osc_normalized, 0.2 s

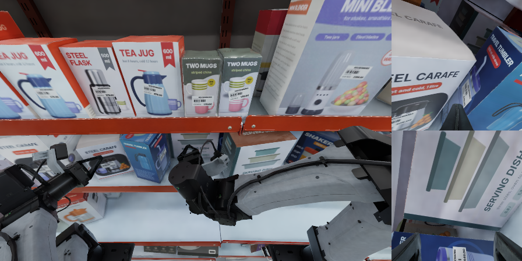R 249 30 505, 97 14 -19, -13 -35 -93, 61. L 223 338 511, 92 -35 -15, -23 -84 49, 0. Camera -76 12 883, 77 1 -64, 1 -100 -1

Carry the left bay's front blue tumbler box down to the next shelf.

[0.025, 0.081, -0.011, 0.075, -0.038, -0.022, -0.24, 0.029, -0.014, -0.018, -0.020, -0.002, -0.029, 1.00]
